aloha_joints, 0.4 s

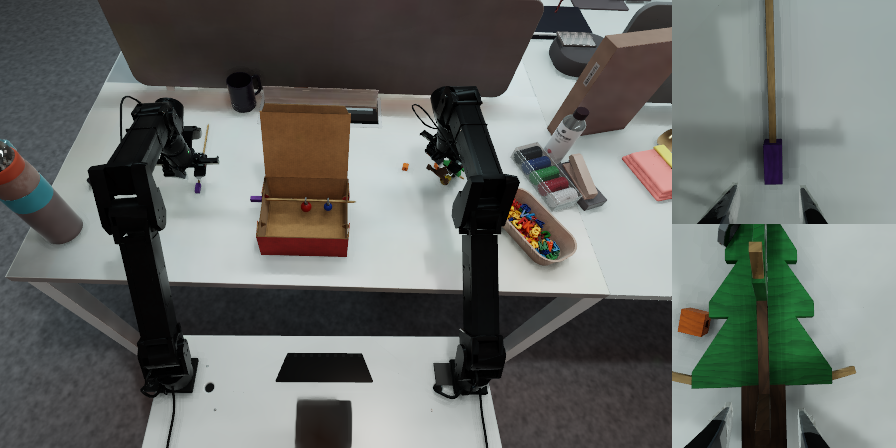R joints 4 146 147 -84 14 53, 510 -310 73, 10 -21 -97, -77 -63 6, 34. L joints 7 127 111 -61 2 4, 480 351 55, 20 0 -98, 5 -100 1, 30. Camera -182 -1 871, 54 -2 -84, 0 -100 3
[0.119, 2.223, 1.944, -1.059, 0.033, 0.076, 0.34, 0.063, 2.546, 2.557, -1.464, 0.240, 0.918, 0.39]

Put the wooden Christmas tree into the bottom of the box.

[0.119, 2.223, 1.944, -1.059, 0.033, 0.076, 0.34, 0.058, 2.528, 2.489, -1.401, 0.251, 0.906, 0.38]
